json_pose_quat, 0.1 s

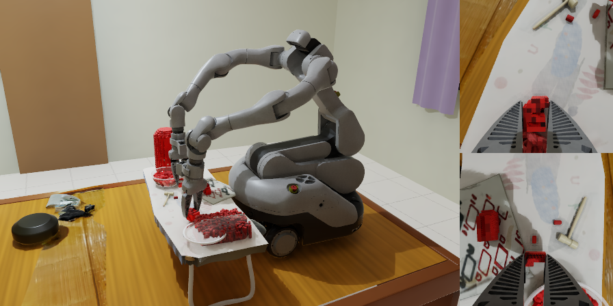R 576 -89 46, 0 16 -99, 100 1 0, 37. L 610 214 40, 7 -16 -98, -89 -45 1, 50. Camera 958 1697 854, -31 -89 -34, -94 33 0
{"right": {"position": [0.576, -0.089, 0.046], "rotation": [0.058, -0.700, -0.709, -0.058], "gripper": 0.037}, "left": {"position": [0.610, 0.214, 0.040], "rotation": [0.050, 0.848, -0.523, 0.072], "gripper": 0.050}}

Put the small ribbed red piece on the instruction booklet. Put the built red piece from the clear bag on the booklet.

{"right": {"position": [0.578, -0.090, 0.060], "rotation": [0.058, -0.704, -0.706, -0.060], "gripper": 0.027}, "left": {"position": [0.617, 0.207, 0.062], "rotation": [0.047, 0.848, -0.523, 0.072], "gripper": 0.039}}
